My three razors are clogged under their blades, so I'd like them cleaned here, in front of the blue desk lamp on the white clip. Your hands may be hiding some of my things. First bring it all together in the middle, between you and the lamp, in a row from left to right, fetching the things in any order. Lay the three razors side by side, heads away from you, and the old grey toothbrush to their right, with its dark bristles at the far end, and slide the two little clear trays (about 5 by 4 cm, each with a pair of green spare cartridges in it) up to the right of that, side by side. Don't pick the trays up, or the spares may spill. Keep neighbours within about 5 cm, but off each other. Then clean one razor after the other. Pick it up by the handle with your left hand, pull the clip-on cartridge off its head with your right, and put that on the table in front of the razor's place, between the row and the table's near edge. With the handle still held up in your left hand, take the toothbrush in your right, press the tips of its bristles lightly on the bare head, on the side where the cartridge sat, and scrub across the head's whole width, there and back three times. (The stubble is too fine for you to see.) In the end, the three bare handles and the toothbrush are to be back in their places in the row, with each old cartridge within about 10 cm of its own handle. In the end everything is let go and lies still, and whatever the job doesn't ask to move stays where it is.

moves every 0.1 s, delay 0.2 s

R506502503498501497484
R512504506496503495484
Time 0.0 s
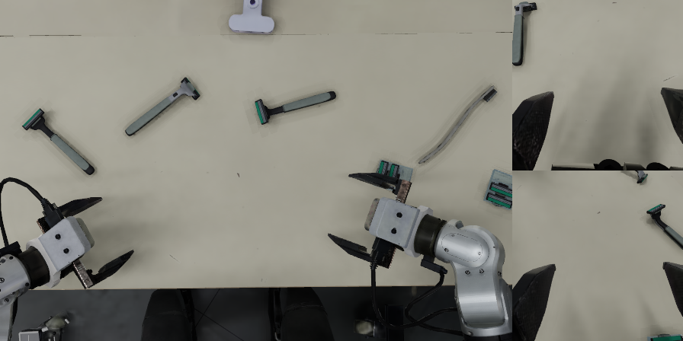C580 R524692271420549533531487594082e568669208 L447699263567557548553508416083e416670192

R529511514490506488491
R543516520485509483500
R555520525481512478500
R560524525478514476500
R554523520480512478500
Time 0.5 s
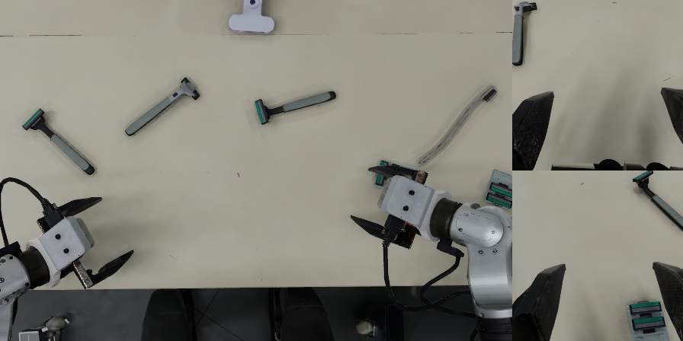C580 R534695277430564532535492593067e570665214 L447699263567557548553508416083e416670192

R547521514483511482500
R530515505489507489500
R517507501495504494500
R507502500498501498500
R504498502
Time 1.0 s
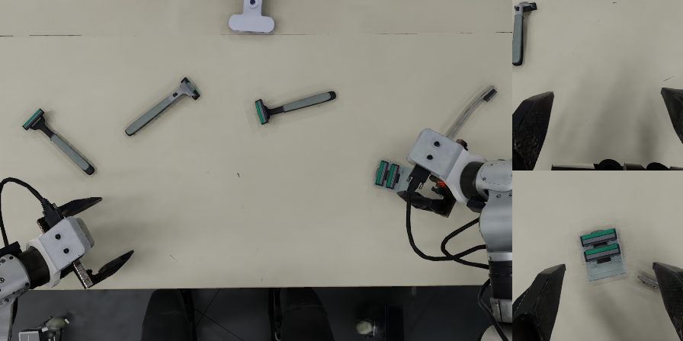C580 R551702285453586522546502589067e569659227 L447699263567557548553508416083e416670192

R503497503
R502497503
R502497502
R502498502
R501498501
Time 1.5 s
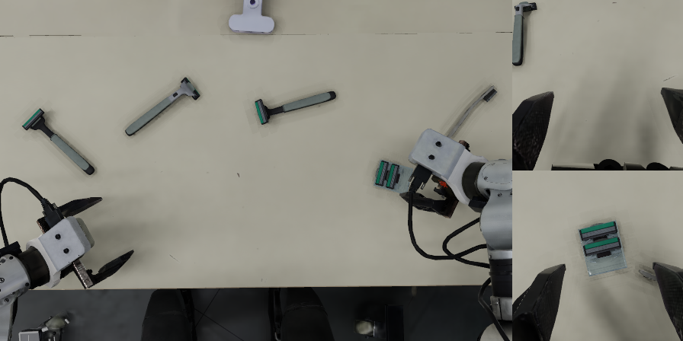C580 R552703284454586521546503588067e569659227 L447699263567557548553508416083e416670192

R501498501
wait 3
R498503500
R497507500
R494516501
R491524500500499500500
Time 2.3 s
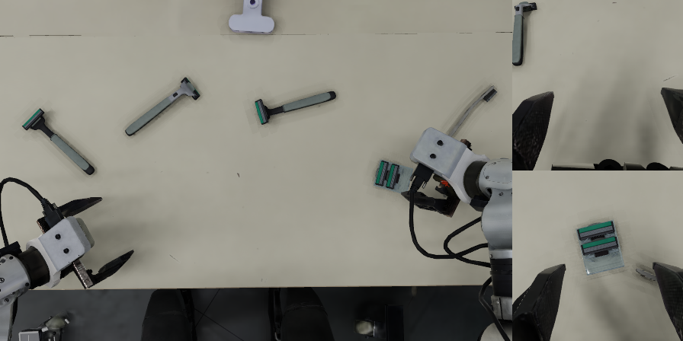C580 R552702285454586522547502588067e569659227 L447699263567557548553508416083e416670192

R491527499
R493527499
R496521499
R498516498499499499500
R500509498
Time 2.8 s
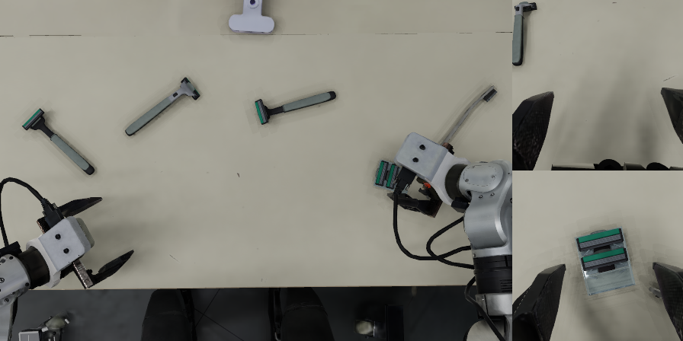C580 R549711285454586522546502589067e567663228 L447699263567557548553508416083e416670192

R499506498
R498504498
R498503499
R497503499
R498502499
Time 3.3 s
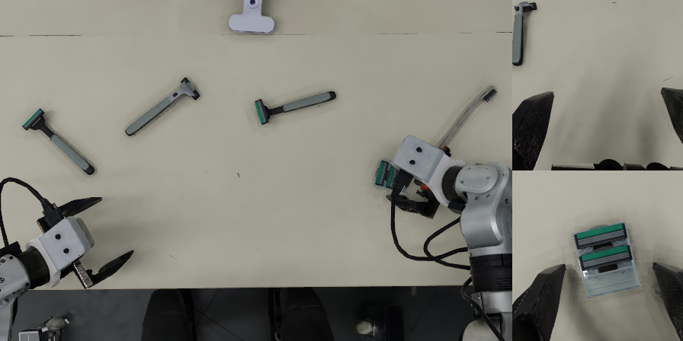C580 R549713285455587521546502589067e566664228 L447699263567557548553508416083e416670192

R499502499
hold
hold
R500500499500500500470
R500500499500500500470
R500500500500500500483
